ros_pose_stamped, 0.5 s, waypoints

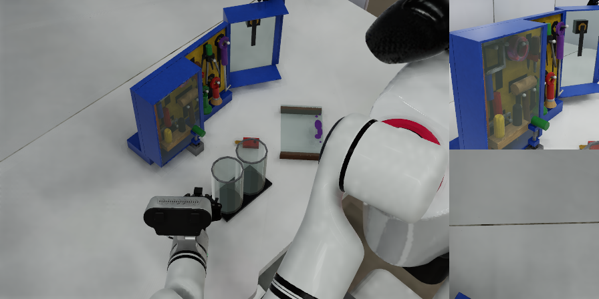R 533 -209 226, 44 1 -90, -1 -100 -1, 0. L 302 210 152, 62 -66 -42, -73 -69 0, 0. Camera -146 582 1050, 43 -42 -80, -70 -72 0
right_pose: {position: {x: 0.5332, y: -0.2092, z: 0.2264}, orientation: {x: -0.974, y: 0.005, z: -0.227, w: 0.005}}
right_gripper: {position: 0.0000}
left_pose: {position: {x: 0.3020, y: 0.2102, z: 0.1517}, orientation: {x: 0.775, y: -0.334, z: 0.493, w: 0.212}}
left_gripper: {position: 0.0000}

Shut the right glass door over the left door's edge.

right_pose: {position: {x: 0.4685, y: -0.1983, z: 0.2245}, orientation: {x: -0.971, y: -0.021, z: -0.238, w: 0.007}}
left_pose: {position: {x: 0.3020, y: 0.2101, z: 0.1517}, orientation: {x: 0.775, y: -0.333, z: 0.494, w: 0.213}}
